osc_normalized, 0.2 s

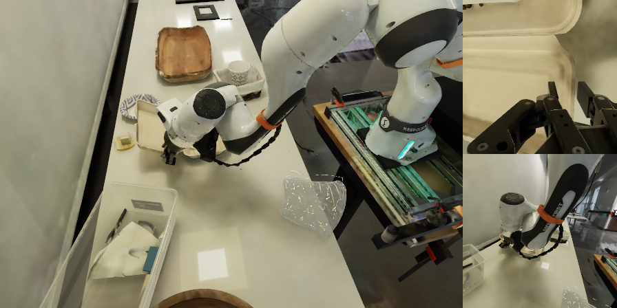R 708 -133 74, 38 -45 -81, 29 89 -36, 29. Camera 651 474 716, -17 -64 -75, -97 25 0

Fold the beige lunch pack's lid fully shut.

[0.000, 0.000, 0.000, 0.000, 0.000, 0.000, 0.36]
